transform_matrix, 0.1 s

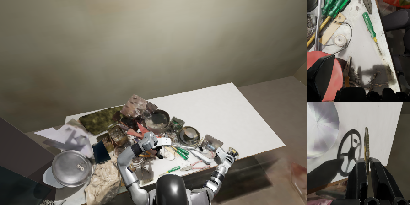R 301 -485 44, 58 -63 -51, 33 -39 86, 6. L 264 20 206, -14 -42 -90, -99 9 12, 81. Camera -84 57 1112, 63 1 -78, -1 -100 -2
right matrix: 0.740 0.335 0.583 0.301 0.672 -0.390 -0.630 -0.485 0.016 0.858 -0.514 0.044; gripper: 0.006
left matrix: -0.030 -0.989 -0.144 0.264 -0.904 0.088 -0.419 0.020 0.428 0.117 -0.896 0.206; gripper: 0.081

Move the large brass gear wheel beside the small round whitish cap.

right matrix: 0.730 0.339 0.594 0.305 0.684 -0.369 -0.630 -0.486 0.006 0.865 -0.501 0.037; gripper: 0.000
left matrix: -0.029 -0.989 -0.143 0.264 -0.903 0.087 -0.420 0.020 0.428 0.117 -0.896 0.205
